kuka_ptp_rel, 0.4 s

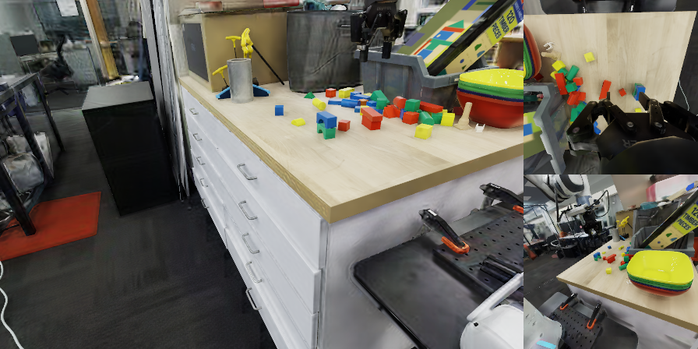R joints 4 -10 -2 -133 0 123 2, 478 9 199, -1 0 -100, 4 100 0, 63. Camera -94 569 306, 81 -34 -48, -42 -90 -6

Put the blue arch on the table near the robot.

PTP_REL {A1 3.04, A2 11.44, A3 3.33, A4 3.67, A5 -0.59, A6 8.13, A7 7.96}
GRIP(63.7)
